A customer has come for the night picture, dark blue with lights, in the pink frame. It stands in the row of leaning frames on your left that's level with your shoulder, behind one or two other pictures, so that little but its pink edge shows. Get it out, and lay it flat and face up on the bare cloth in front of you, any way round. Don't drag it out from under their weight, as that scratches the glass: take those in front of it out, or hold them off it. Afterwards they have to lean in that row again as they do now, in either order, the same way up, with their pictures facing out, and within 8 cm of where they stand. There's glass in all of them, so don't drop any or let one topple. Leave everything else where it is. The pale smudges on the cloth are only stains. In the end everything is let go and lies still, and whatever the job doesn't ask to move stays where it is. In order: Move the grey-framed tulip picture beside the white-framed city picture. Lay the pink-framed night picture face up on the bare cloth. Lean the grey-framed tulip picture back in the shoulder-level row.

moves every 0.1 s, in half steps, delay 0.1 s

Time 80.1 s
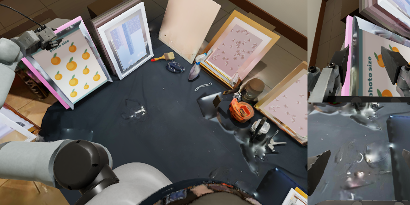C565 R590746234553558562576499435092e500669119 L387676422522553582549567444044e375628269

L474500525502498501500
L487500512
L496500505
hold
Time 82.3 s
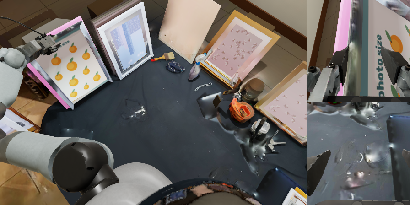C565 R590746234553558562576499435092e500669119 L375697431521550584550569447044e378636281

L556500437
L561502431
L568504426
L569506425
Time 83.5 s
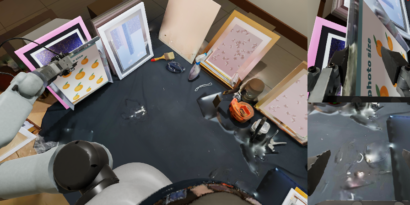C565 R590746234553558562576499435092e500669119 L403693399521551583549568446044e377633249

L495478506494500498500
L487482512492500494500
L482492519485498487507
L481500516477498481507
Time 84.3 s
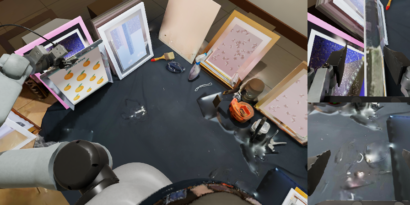C565 R590746234553558562576499435092e500669119 L404692401535564568560540431051e375629261

L487518512471496478486
L488520514473498477486
L488514514479498482483
L487514510485496487489
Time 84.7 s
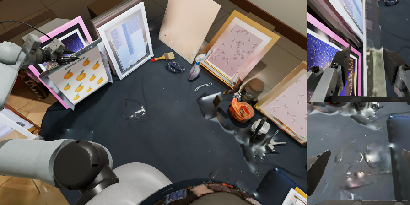C565 R590746234553558562576499435092e500669119 L404696403547570555564516425039e376628272

L490508505492498494464
L493504502497498497468
L496500502500498500478
L497500500500498500479
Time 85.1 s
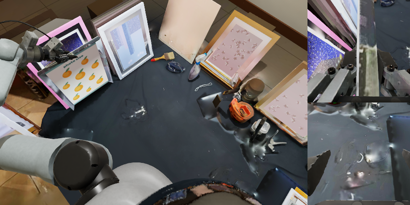C565 R590746234553558562576499435092e500669119 L403697404549570551566509425022e376628277

L497500500500498500479
L497498500
L497494500
L499490502
L500488500
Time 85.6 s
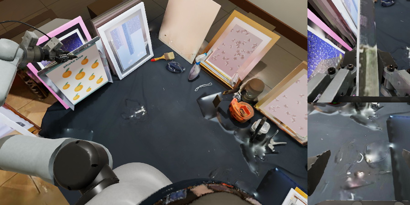C565 R590746234553558562576499435092e500669119 L402697404549570552566509426022e376628277

L502484501
L503482503
L506474505
L506468508
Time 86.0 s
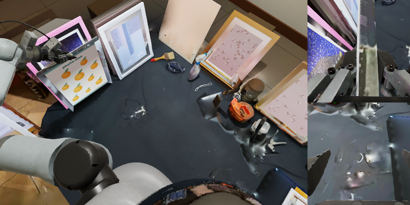C565 R590746234553558562576499435092e500669119 L401697403548572551567508426022e376628276

L508466509
L508466509
L509472508
L508478509
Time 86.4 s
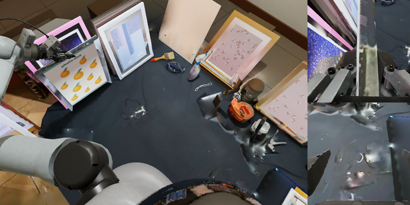C565 R590746234553558562576499435092e500669119 L401694403548572551567508426022e376627276

L508482509
L508482509
L508482509
L508482509
L508486506
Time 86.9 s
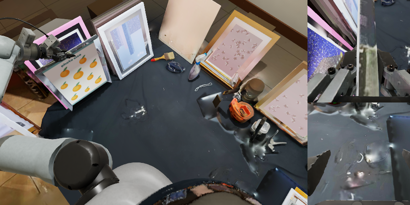C565 R590746234553558562576499435092e500669119 L401693403548571551567508426022e376627276

L507490504
L503494503
hold
hold
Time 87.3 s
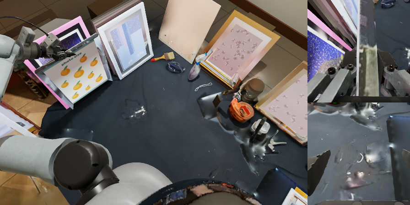C565 R590746234553558562576499435092e500669119 L402692404549570552566509426022e376627276

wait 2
L505500497
L514500493
L527498486
L538498480
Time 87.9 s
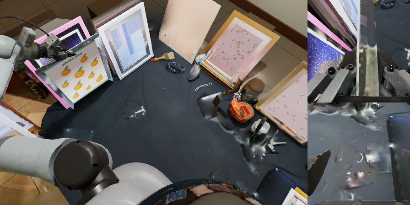C565 R590746234553558562576499435092e500669119 L404692403548570552566509426022e376627274

L556498477498498499490
L568498479
L577496489
L577494502
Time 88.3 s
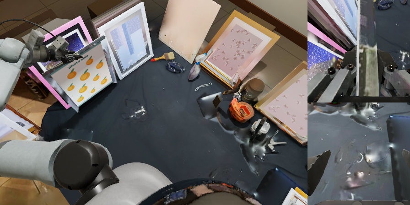C565 R590746234553558562576499435092e500669119 L414691400548571552568508427022e375628271

L573498520
L572502532498500499490e505490546
L570502544e508484559
L566504546497502500490
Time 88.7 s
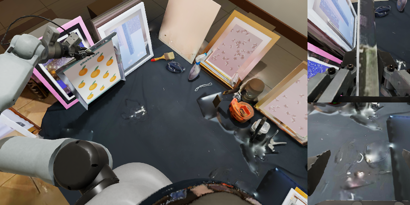C565 R590746234553558562576499435092e500669119 L428690405548570553568508427022e376628277

L558508546
L554506551497500500490
L557502554498500499490e521486568
L561502552497500497490e524480568
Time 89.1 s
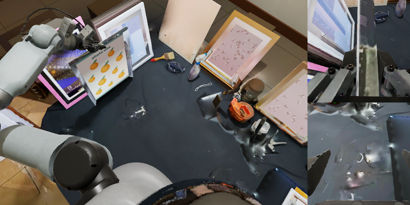C565 R590746234553558562576499435092e500669119 L441691415549571551568506427022e380627290

L559504550
L554506551
L553506552498498499490
L555502552
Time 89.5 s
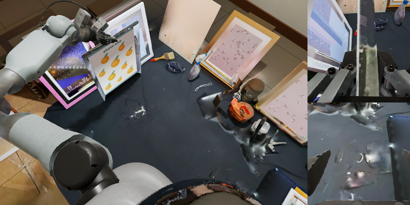C565 R590746234553558562576499435092e500669119 L454691426550571550568504426022e385624304

L557500554
L557500556498500499490
L554500557
L554498557
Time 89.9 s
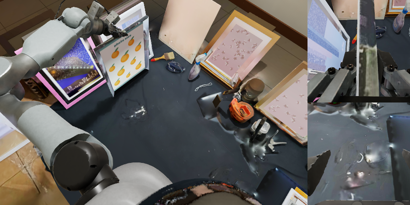C565 R590746234553558562576499435092e500669119 L467691436551571548568502426022e394622317

L553498558500498500490
L551498557
L545506549
L533514544500500500490
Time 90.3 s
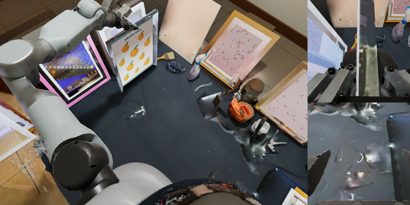C565 R590746234553558562576499435092e500669119 L480691446552571548568500426022e405618328

L517520533
L508522525
L498522514
L495520509
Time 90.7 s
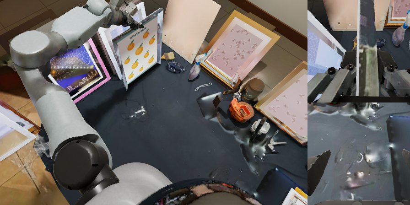C565 R590746234553558562576499435092e500669119 L485694452553571548567500426022e413617335

L493514505
L493510505
L481502513505498504514
L469502521506498508506
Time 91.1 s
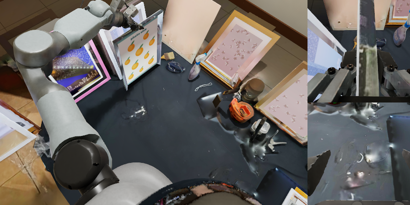C565 R590746234553558562576499435092e500669119 L485697453552570548568500426022e414617336

L447504531508498512508
L429516534510500516500
L414522540513498519507
L407530542512498520506
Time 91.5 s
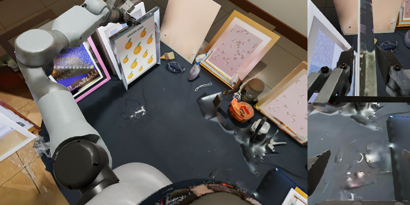C565 R590746234553558562576499435092e500669119 L478694460549568555567511427031e415617336

L410534541510498522509
L413536541510498522506
L418536538512498520508
L419538534510498519506
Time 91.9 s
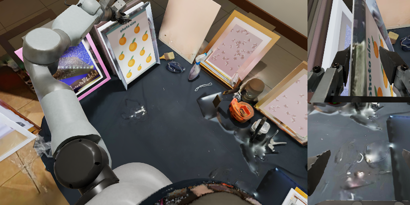C565 R590746234553558562576499435092e500669119 L464696470542566562566526429040e419618338

L428538526507498516507
L439536519506498515500
L447534513504498514505
L451532511502498513500
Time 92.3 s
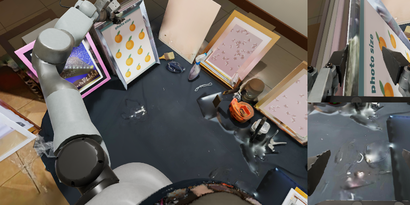C565 R590746234553558562576499435092e500669119 L454699477537564568564536432048e423620341

L458520509501498511500
L461510506499498510500
L468488504499500507500
L472474502498500509500
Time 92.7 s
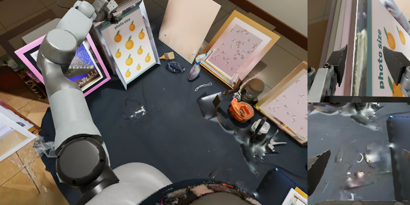C565 R590746234553558562576499435092e500669119 L450700480534563570563540433050e425621342

L476468501498498506500e494476498
L479476498
L481498492496498505500
L482510493496498505500
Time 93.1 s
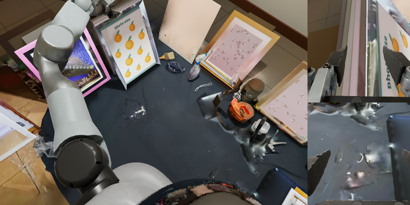C565 R590746234553558562576499435092e500669119 L449692481534563570563540433050e425618341

L481518492496498507500
L482518493496500507500
L485516493
L481516494496498505500
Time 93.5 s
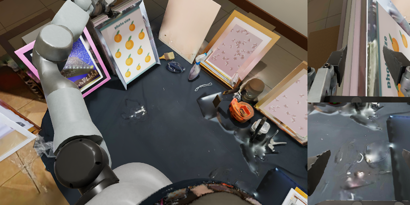C565 R590746234553558562576499435092e500669119 L449692481534563570562540433050e424617341

L485512496
L491508498
L494504498
L496502499
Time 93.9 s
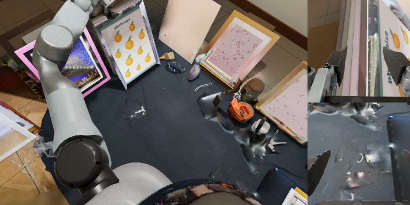C565 R590746234553558562576499435092e500669119 L447693480532565569562541433050e424617341

hold
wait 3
L495498493
L488494487
L473488477502500501500
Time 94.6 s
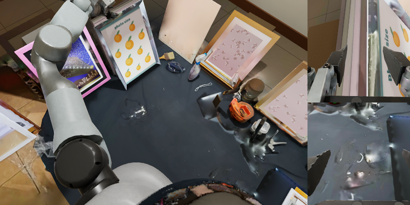C565 R590746234553558562576499435092e500669119 L445693479532565569562541433050e420617339

L463484469503502503500
L448482456
L439480448503502500500
L427478446
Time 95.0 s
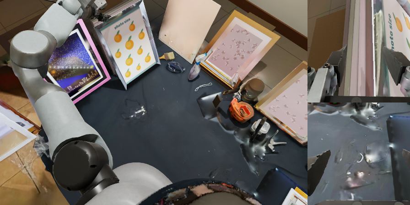C565 R590746234553558562576499435092e500669119 L434690472530565570560544433050e410617332

L429478448504502498500
L419480453506502500500
L417484453
L411484456506502500500
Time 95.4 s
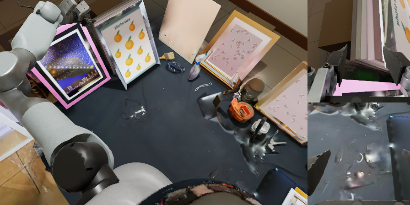C565 R590746234553558562576499435092e500669119 L416688461530564571559545433050e395623318

L407488458
L403494457504500501500
L399496459e477526459
L398500456503500503500e481526463
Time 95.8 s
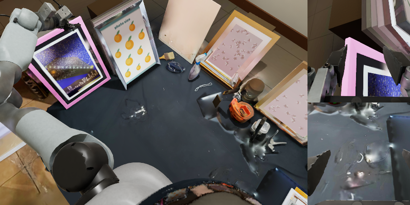C565 R590746234553558562576499435092e500669119 L397687452530563572558548434050e388627309

L399496459
L404498458504500501500
L404502458505498504500
L419504463
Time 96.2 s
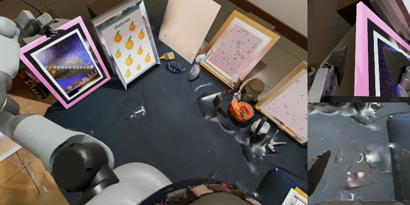C565 R590746234553558562576499435092e500669119 L378687443530561573557550435050e386631303

L436502470
L459500481
L469500487502500501500
L484500494
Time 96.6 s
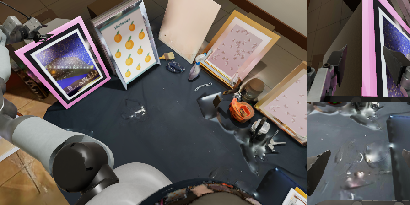C565 R590746234553558562576499435092e500669119 L367687437529561574557551435050e385631301

L493498499
hold
L504498501
L503498503
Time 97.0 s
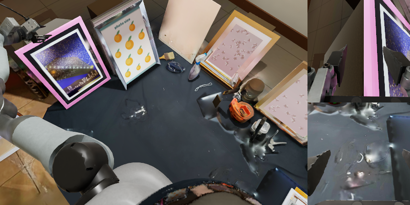C565 R590746234553558562576499435092e500669119 L365688436529561574557551435050e385631301

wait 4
L500510503
L499522504498500499500
L496538507497500497495
L494550510495498496495
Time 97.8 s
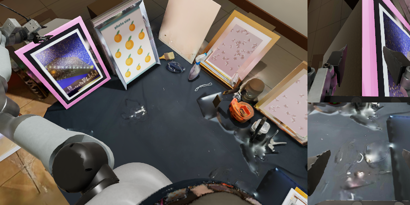C565 R590746234553558562576499435092e500669119 L366690437530561573556551435049e386632303

L496544502494498498493
L499530492494498498495
L518512476488498492490
L531500463481496489491
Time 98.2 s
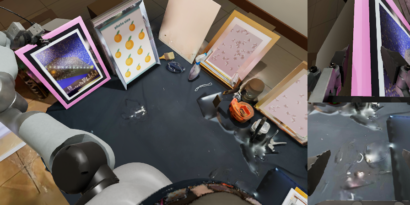C565 R590746234553558562576499435092e500669119 L366697437531563571559546433042e388634307

L547494454473498488490
L558500444466500487493
L563506441463500487491
L562504442466498487493
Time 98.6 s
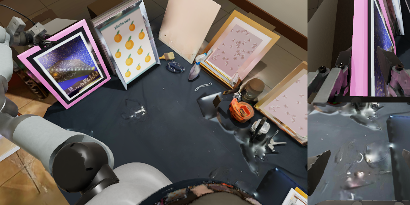C565 R590746234553558562576499435092e500669119 L375697428535573558564526428032e385630302

L557506446469500487490
L551508449471502488492
L534508466478500492493
L525504479485500496500
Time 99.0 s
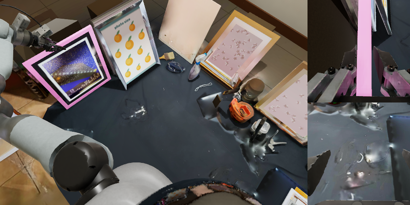C565 R590746234553558562576499435092e500669119 L386698417542581541566504425021e384627301

L509504489494500498480
L504502495498500499481
L500502500500500500486
L500502500500500500486
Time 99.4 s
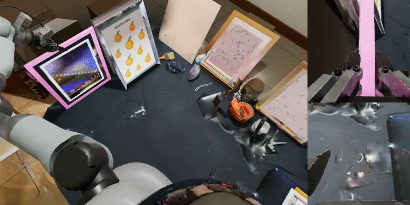C565 R590746234553558562576499435092e500669119 L388699415544582538566500425015e384627302

L500502500500500500486
L500498500
L498496499
L500492500
L500488500
L502482501
L505476504e498482499
L508476506e497480500
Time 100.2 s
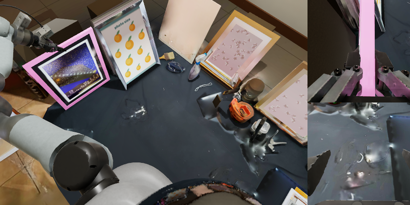C565 R590746234553558562576499435092e500669119 L387698414542583537566499425015e384626301

L509478508
L512474508
L515470504
L519472493
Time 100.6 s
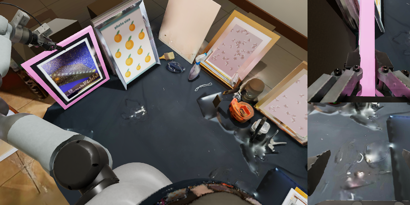C565 R590746234553558562576499435092e500669119 L387695414542583537566500425015e383623300

L521474484
L529480475
L537484471
L543486468e483488452
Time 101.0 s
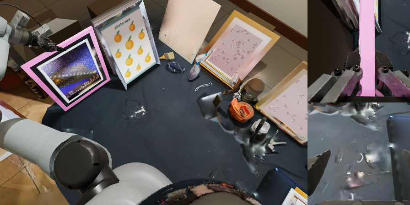C565 R590746234553558562576499435092e500669119 L390693409542583537567500426015e380623294

L544486467e483486455
L541486467
L540486466
L540484468
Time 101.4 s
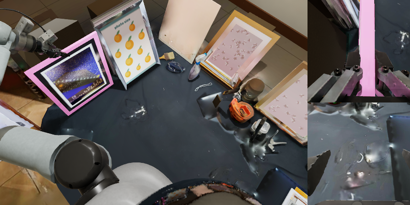C565 R590746234553558562576499435092e500669119 L396694401542583537566499425015e377622284

L540484468
L541484467
L540484468e494484461
L541484470e494478464
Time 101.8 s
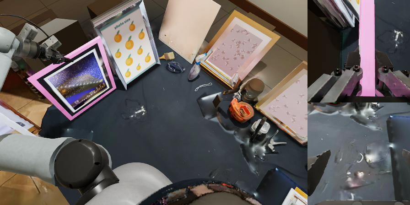C565 R590746234553558562576499435092e500669119 L402694393542583537567499425015e375622275

L540484466
L534486469
L529486475
L524484487e500474484
